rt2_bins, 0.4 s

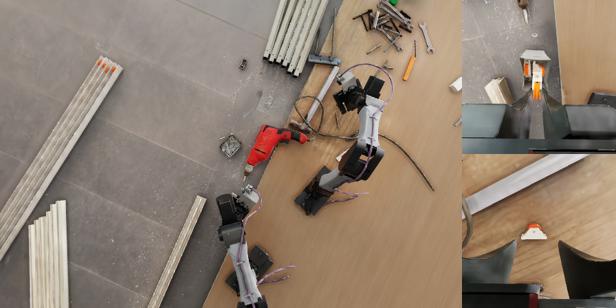R 162 -599 58, 43 -17 -89, -25 -97 7, 70. L 222 55 149, 5 -38 -92, -100 -10 -2, 13. Camera 340 -57 1449, 3 -3 -100, -75 -66 0

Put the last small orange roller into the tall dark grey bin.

0 128 128 128 128 128 128 48 127 128 118 131 133 128 255
